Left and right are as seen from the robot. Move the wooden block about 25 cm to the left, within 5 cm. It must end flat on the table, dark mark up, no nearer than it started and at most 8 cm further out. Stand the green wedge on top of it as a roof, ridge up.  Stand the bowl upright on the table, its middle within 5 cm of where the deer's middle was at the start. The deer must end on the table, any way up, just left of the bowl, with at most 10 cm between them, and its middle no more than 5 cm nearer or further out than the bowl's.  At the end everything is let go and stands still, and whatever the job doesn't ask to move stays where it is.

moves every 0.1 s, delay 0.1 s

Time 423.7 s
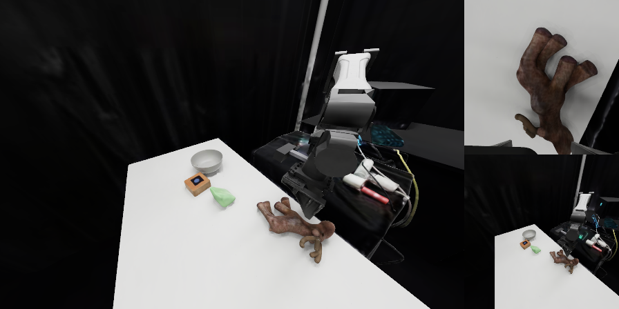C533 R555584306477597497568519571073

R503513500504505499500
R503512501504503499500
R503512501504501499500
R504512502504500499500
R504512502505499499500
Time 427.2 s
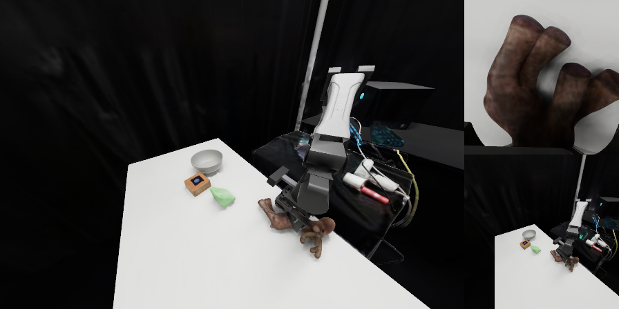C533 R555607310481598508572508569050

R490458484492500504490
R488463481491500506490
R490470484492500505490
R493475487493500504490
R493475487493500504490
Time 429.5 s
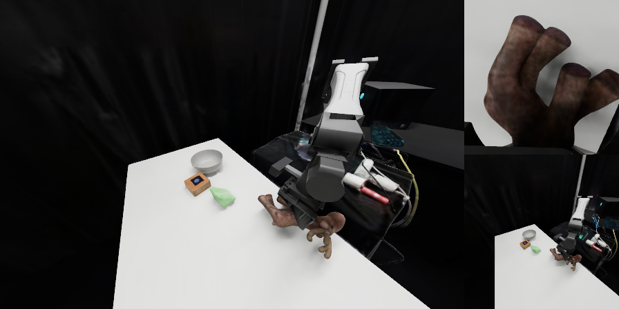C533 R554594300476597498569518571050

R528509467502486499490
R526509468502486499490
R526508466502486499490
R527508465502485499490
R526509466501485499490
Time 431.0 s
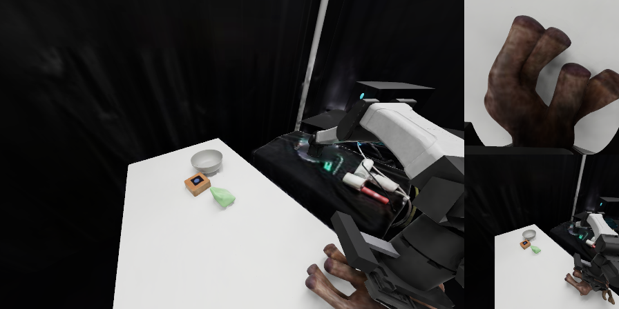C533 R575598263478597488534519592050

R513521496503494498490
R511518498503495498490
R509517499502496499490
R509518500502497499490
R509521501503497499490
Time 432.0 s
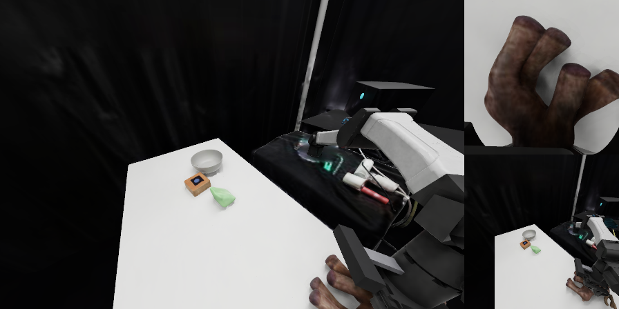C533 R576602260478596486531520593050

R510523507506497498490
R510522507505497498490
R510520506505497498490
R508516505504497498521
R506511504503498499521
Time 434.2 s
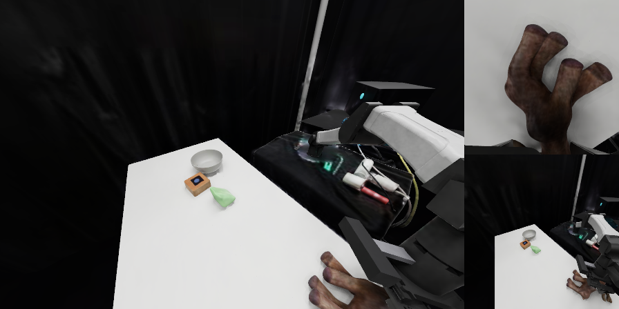C533 R579593264478597486522519596071

R465464526494490511490
R458477533497491511500
R457483536499490511496
R459482534498489511495
R462478532497489511500
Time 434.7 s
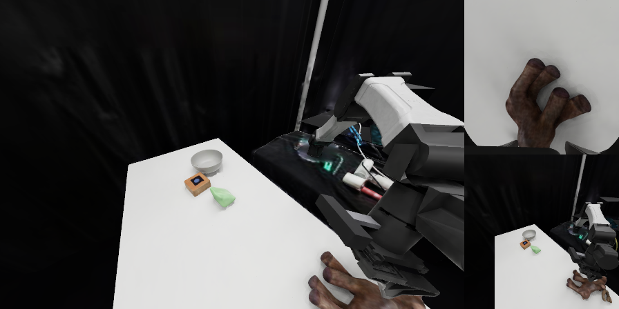C533 R568591274472594480509523597055

R462476532497489511496
R462476532497489511495
R462478531497489511500
R463480532498488510496
R464481532498488510494
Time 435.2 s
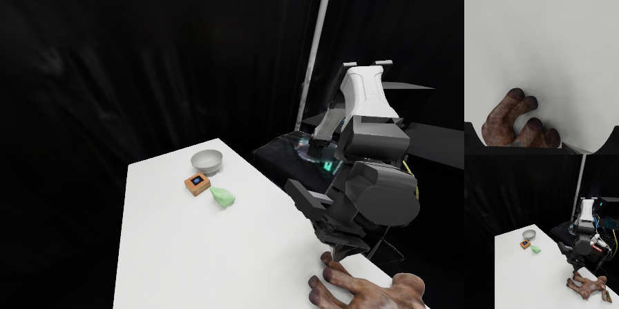C533 R553591288465591475493524597046

R466481531497488510500
R466480531497488510496
R466480531497487510494
R466481530497487510500
R467482531498487510496
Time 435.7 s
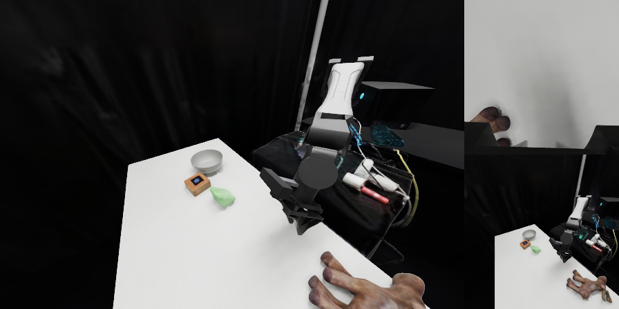C533 R539592301461587470478523595039

R467482531498487510494
R467482530498487510500
R467481530497487510496
R467482530497487511494
R467482530497487511500
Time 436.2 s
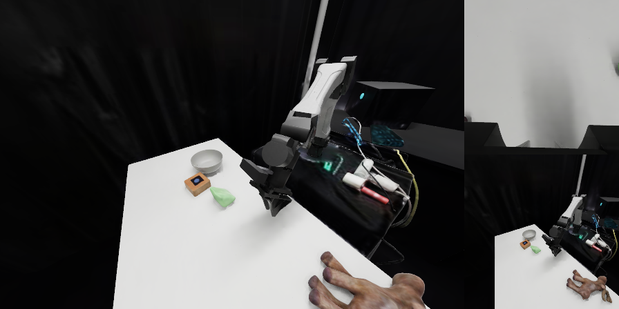C533 R526594314458584465464520591024

R467482530498487511496
R467482530498487511494
R467481529498487511500
R467482529498487511496
R467484529498487512493
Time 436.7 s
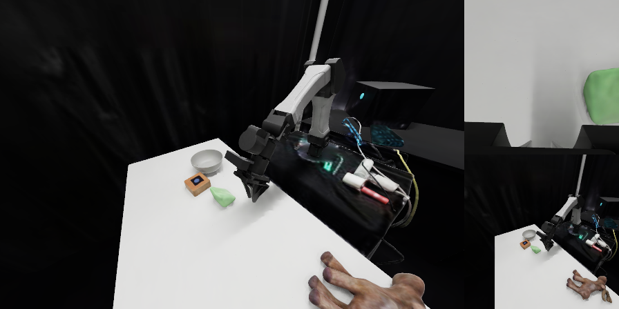C533 R514594327456580459450517585018

R467486529498487511500
R468490530499487510496
R467492529499487510494
R465494528499487511500
R463493527499487511500
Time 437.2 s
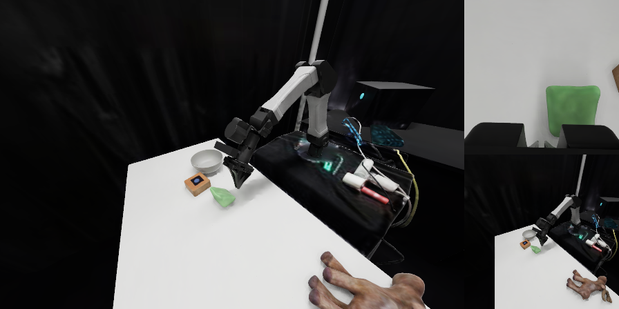C533 R503595340455576452438513578011

R460488526498487512500
R459484523498487513500
R467482515498490511500
R472483512499491510489
R475485511499492509489
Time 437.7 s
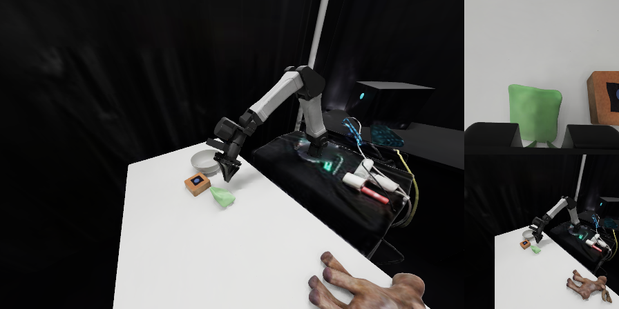C533 R493596350456572446428508569000

R475486513499494509500
R476486514499495508500
R478486512499496507500
R479485509499497507500
R481485508499498506500
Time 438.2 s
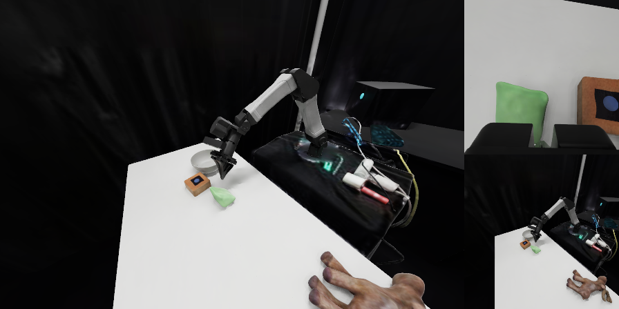C533 R488597354457570443423505564000

R482485508499498506500
R481485509499498506500
R481485509499498506500
R483486507499499505500
R486486505499500505500
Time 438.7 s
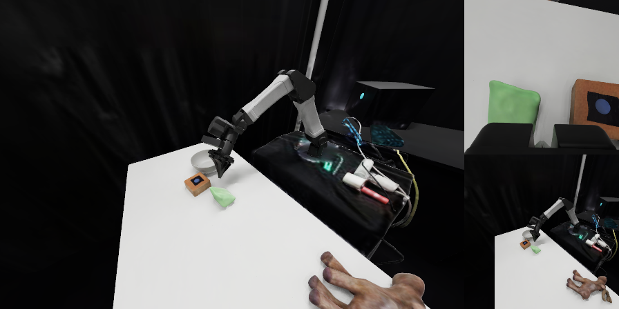C533 R485597356458569441421504561000

R487485503499501505500
R488485503499501505500
R488485504499501504500
R488486504499501504500
R489486503499501504500
R493491502
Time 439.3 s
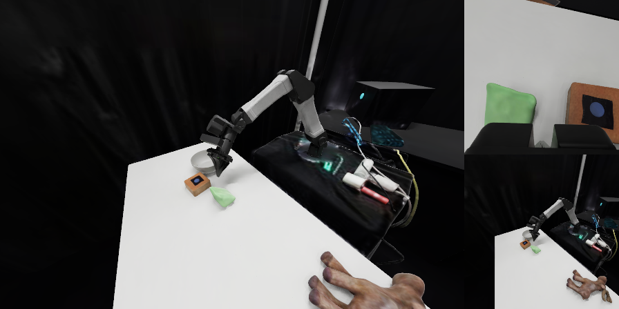C533 R483594357456567441421502562000

R497495501
R498496500
R499497500
R499498500
hold
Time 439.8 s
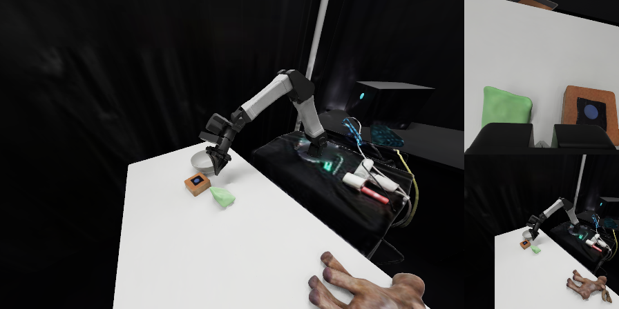C533 R482594357455567441421502562000

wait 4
R501513499499500502500
R502528497497500503500
R510543497497500500500
R525554494497501493500
R528553490497501491500
R533538485498501491500
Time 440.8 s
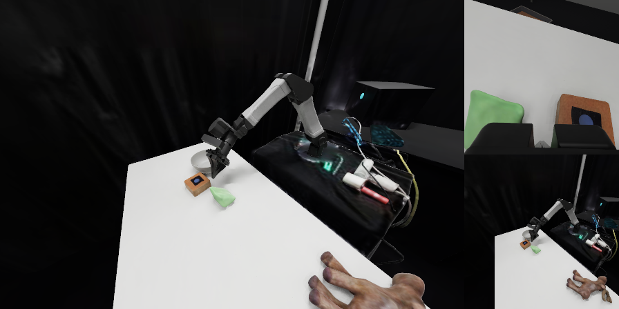C533 R479599356447558438422495562000

R536525482499501491500
R539517476500500492500
R538509474500500495500
R533500475
R529496476
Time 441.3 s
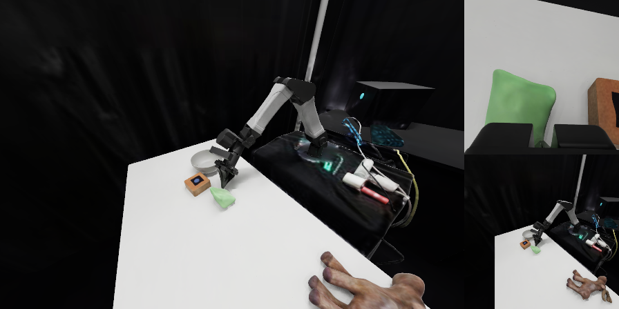C533 R490607348452560437421500561000

R526497474500503498500
R526500473501503497500
R524503472501503497500
R521505473501503497500
R517507473501503497500
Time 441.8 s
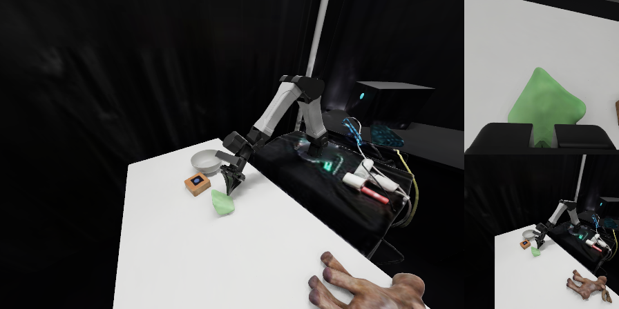C533 R495605337451560436420499561000

R515510473501503497500
R512510478501503497500
R509511482501503497500
R509500494501503496514
R510488502501502496505
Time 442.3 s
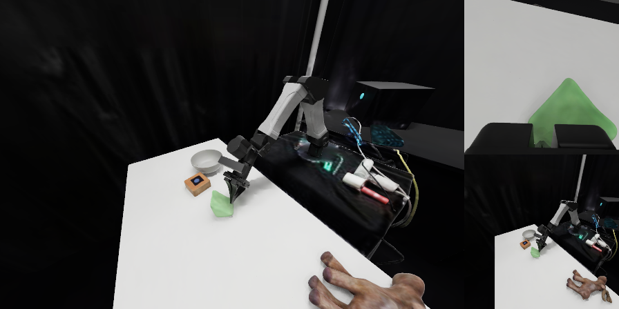C533 R498605329451560437421500561001

R505478508496502492512
R495465510490502489505
R485459509484502487523
R482459510481501486512
R486465506481500483526
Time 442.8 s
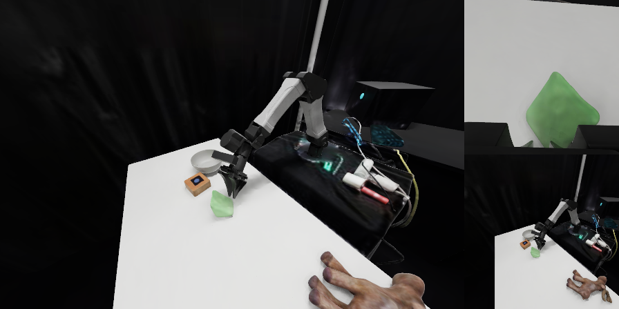C533 R496598336460562433424518563030

R492474503481498480516
R495484495485498484536
R499492490490498487525
R504498489494498491515
R504502491496499494500
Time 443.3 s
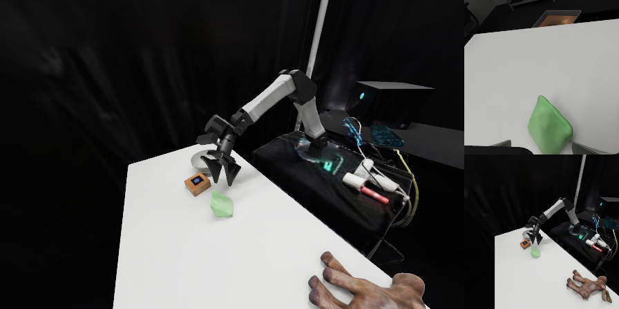C533 R490587337468556423428539558075

R506507494498500494500
R506509495499500495500
R505509496500500495500
R505509496500500496500
R504508497500500496500
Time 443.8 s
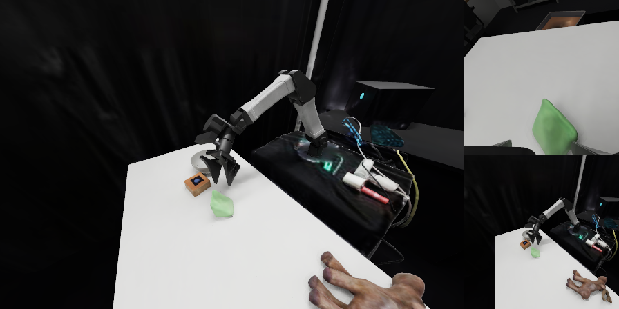C533 R491587336470555422429541557074

R503505497
R503503497
R502501498
R501499498
R501499498
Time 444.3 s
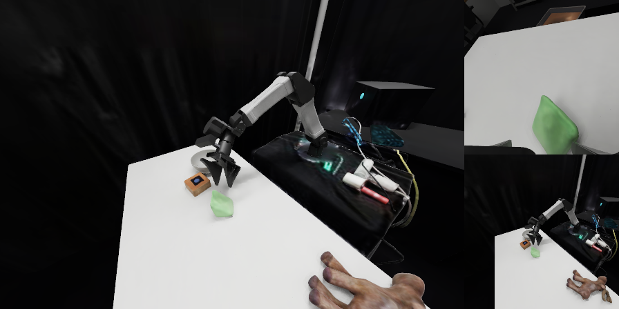C533 R491589336471556422430543557074

R501499498
hold
hold
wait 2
R496497504498492502500
R492496508496485503500
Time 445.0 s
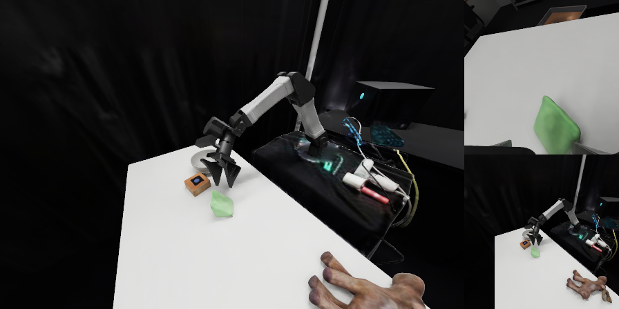C533 R492588335474556422430545556074

R487495511493478506500
R484495516491476508500
R482500514490475511500
R481505507489475514500
R484517493491481515500
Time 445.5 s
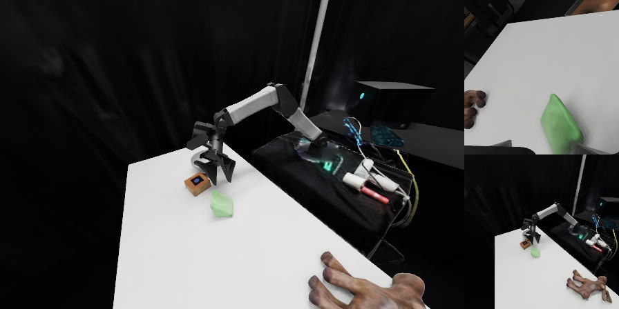C533 R489587338500550413421553531074

R487528483493489515500
R494532482497495509500
R504534478499497502500
R511540476500498496500
R512538483501500493500
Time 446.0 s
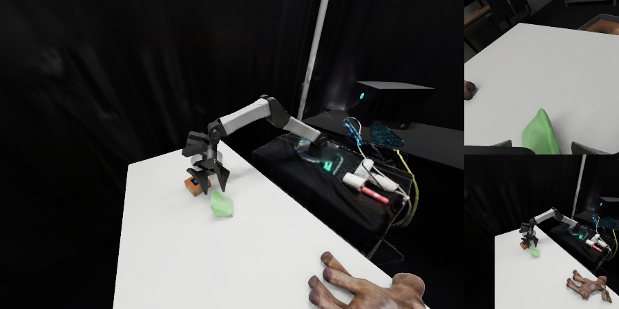C533 R483595329499543410409537518074

R512534491502501491500
R509524499502502493500
R506518503502502495500
R506515504502501495500
R506513504502501496500
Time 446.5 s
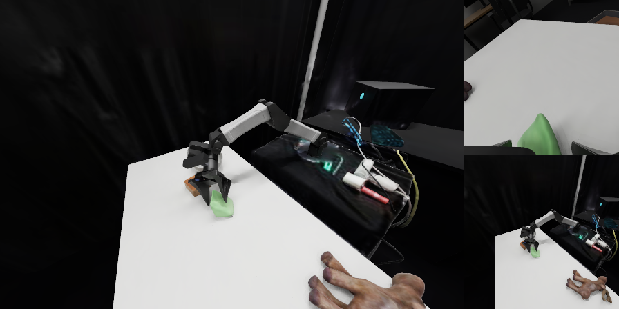C533 R485601326501543410411541518074

R505513504502501496500
R504512504502501497500
R504512504502501497495
R503511503502501498495
R501507503501501499490
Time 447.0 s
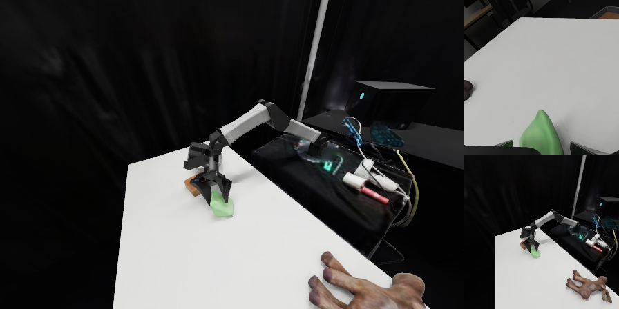C533 R486603327502544410412543519067

R500503502501501500490
R499500501500500500490
R499499501500500500490
R498498501500500500490
R498497501500500501490
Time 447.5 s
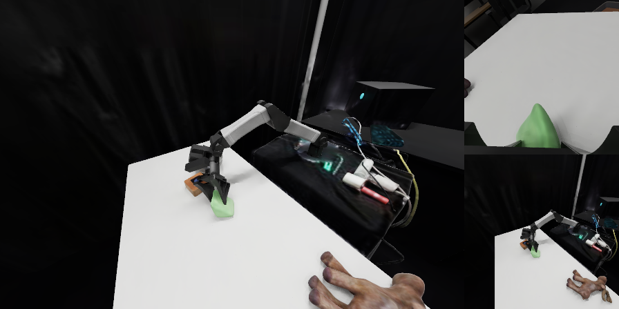C533 R487605327503545411413544520042

R497496500499500501490
R497496500499500502495
R497496500499500502490
R497496499499500502495
R498496499499500501495
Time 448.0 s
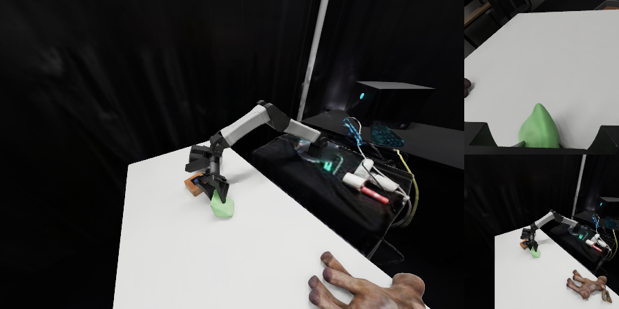C533 R487605327503545411413544520036

R499482499500500501495
R499468499500500501505
R498451500
R495436499499500504500
R494444499498500506500
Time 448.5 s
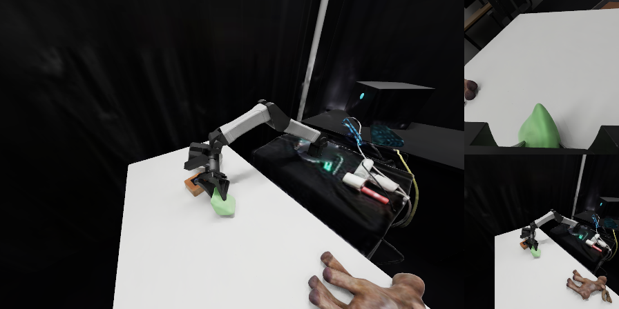C533 R489598327505546411416549521036

R492457498498500508500
R497471499498500505500
R499477499499500504500
R499478500499500504500
R499478500499500504500
R499479500499500503500
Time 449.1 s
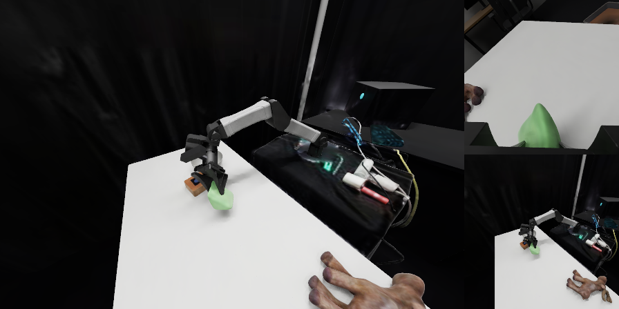C533 R487592327503545411413546520036

R499483500
R499491499
R499497499
hold
hold
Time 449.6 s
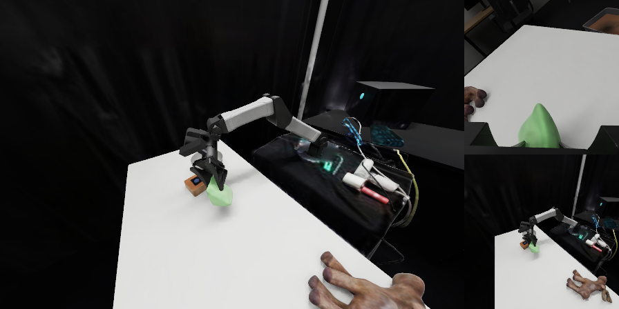C533 R486587327502545411412544520036

hold
R501502500
R501503500
R501503500
R498493503500506500500
R496483506500511500500
R497482511501519497500
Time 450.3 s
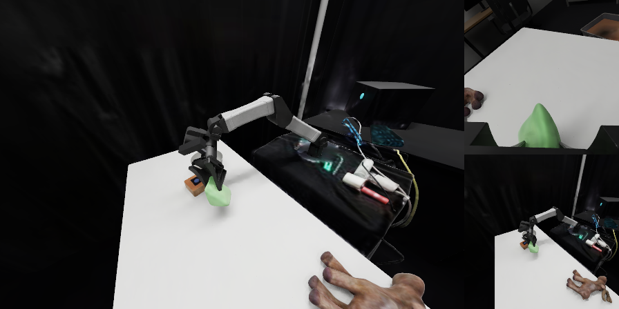C533 R485586326497544410411540522036

R496485514501524495500
R497496518502528491500
R497508521502530487500
R496516522502532486500
R494518522501532487500
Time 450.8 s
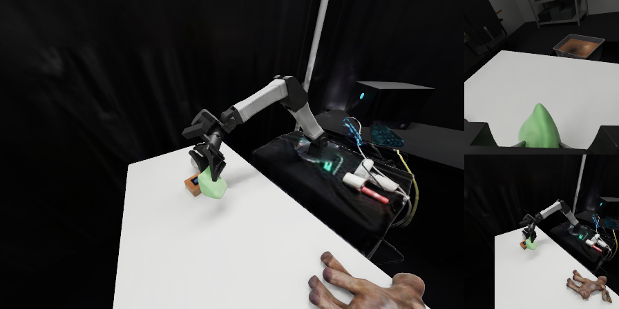C533 R481577330470541414419537546036

R493515522501532489500
R491511522501532491500
R491510522501533493500
R490510522501533494500
R491511522501532494500
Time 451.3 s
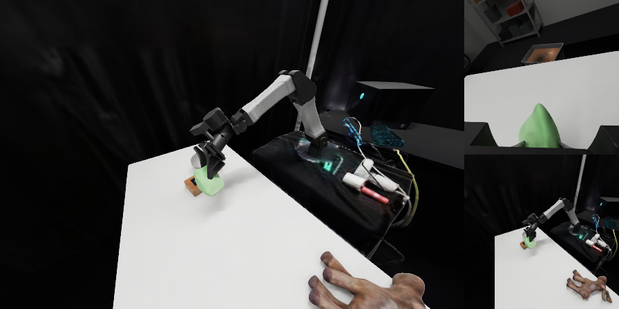C533 R476578337442542430444541572036

R492512521500532494500
R493512518500531495500
R494512516500531495500
R495511516500531496500
R494510517501531497500
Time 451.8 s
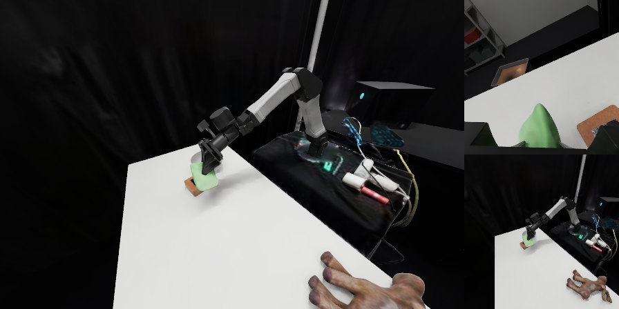C533 R472579343422544455474543587036

R494509519501532497500
R494509520501532498500
R494508520500532498500
R495508521500532498500
R494507520500532499500
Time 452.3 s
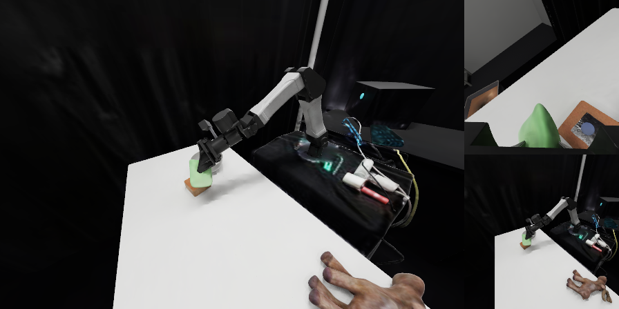C533 R469580349412546486508542590036

R491504519500532500500
R488502518500531501500
R487507518501531501500
R489516518501531499500
R491523518501531498500
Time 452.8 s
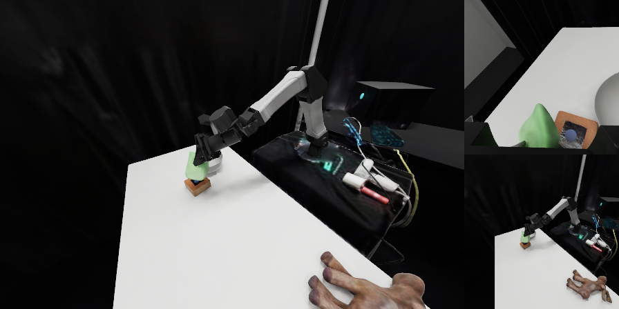C533 R466575355412545515536543583036

R491523517501531499500
R490520516501532501500
R490521514501529503500
R491523512501526504500
R494525510501521503500
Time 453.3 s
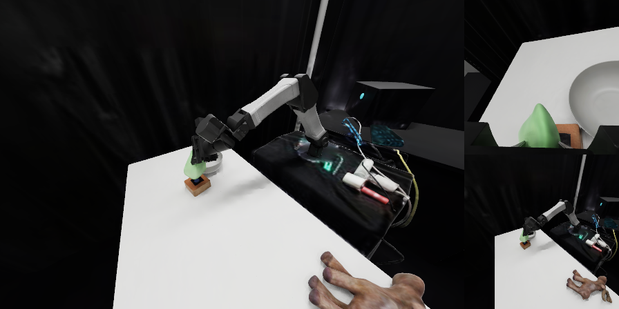C533 R462579361426547548566540563036

R496524506501516502500
R497523502501511502500
R498523499501507501500
R499525498501505500500
R501528498502503499500
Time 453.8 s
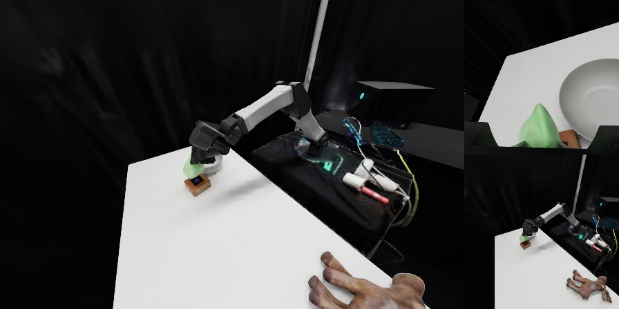C533 R460581364432545558573543553036

R501530497502503498500
R502528497503502497500
R502527497503501497500
R503524496503501497500
R502521496503500497500
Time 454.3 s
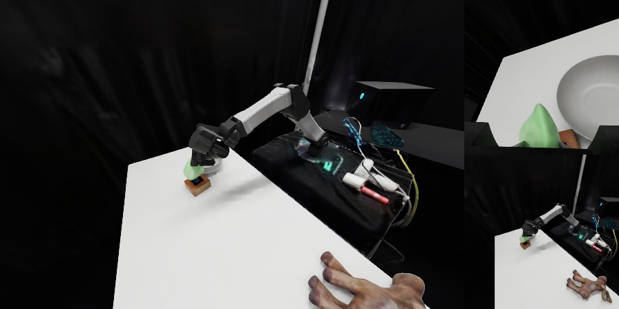C533 R460583364433545559574543551036

R502521496502500497500
R502521496502500497500
R502519496502500498500
R502512498
R501504499
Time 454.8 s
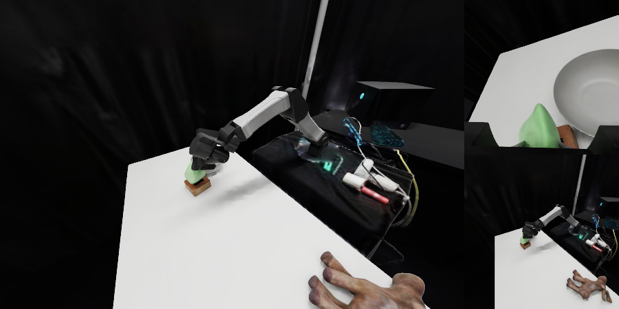C533 R461589363434546560575541552036

hold
R501501502
R501501502
R501502502
R502502502
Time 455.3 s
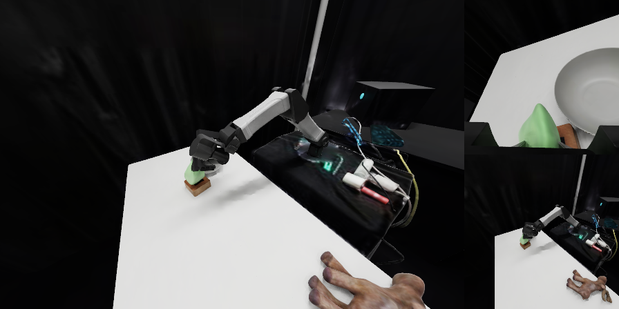C533 R460588363434545560575542552036

R502503502
R502503502
R501501501
hold
hold
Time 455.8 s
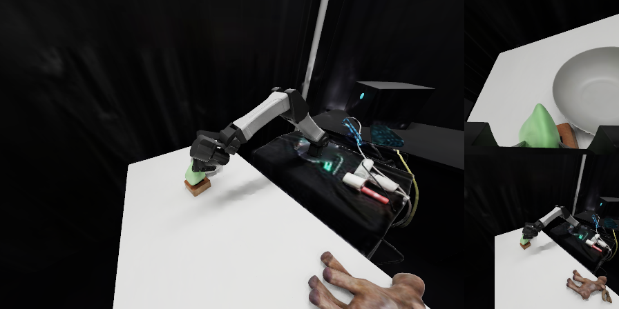C533 R461589363434545560575541552036

hold
R500503501
R500507501
R500510501
R501511501
R500511501
R501513501
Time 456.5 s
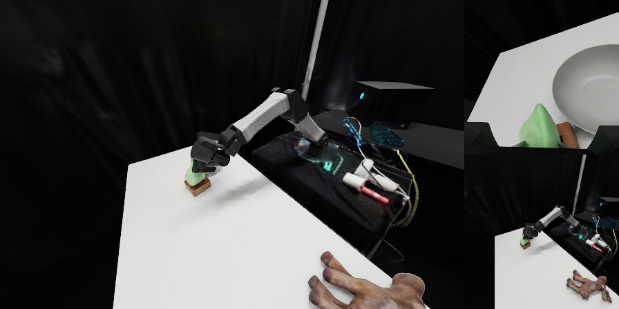C533 R461591363434545560575542552036

R501515501
R501515501
R501513501
R501512501
R501511501
